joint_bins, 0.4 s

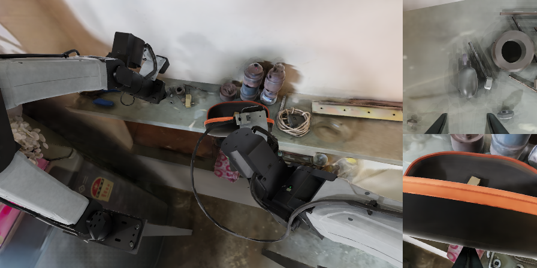R joints 60 94 46 3 30 25, 277 -4 88, 74 28 -61, 36 -93 1, 0. L joints -3 101 59 -20 4 8, 403 278 42, 45 -9 -89, -21 -98 0, 25. Camera 54 -3 554, 41 20 -89, 23 -97 -11

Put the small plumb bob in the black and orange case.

128 128 128 128 128 128 0 128 138 126 141 128 128 65
